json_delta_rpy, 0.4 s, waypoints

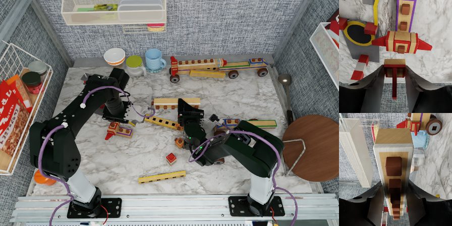R 377 -36 153, 100 -5 2, 2 -2 -100, 32. L 329 249 128, 9 1 -100, -98 20 -9, 31. Camera -117 3 859, 54 1 -84, -1 -100 -2

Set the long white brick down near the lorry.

{"right": {"rotation": {"roll": 0.1, "pitch": 0.0, "yaw": 0.0}, "grip": 0.00}, "left": {"position": {"x": -6.4, "y": 8.4, "z": -17.9}, "rotation": {"roll": -0.5, "pitch": 4.5, "yaw": -3.5}, "grip": 0.00}}
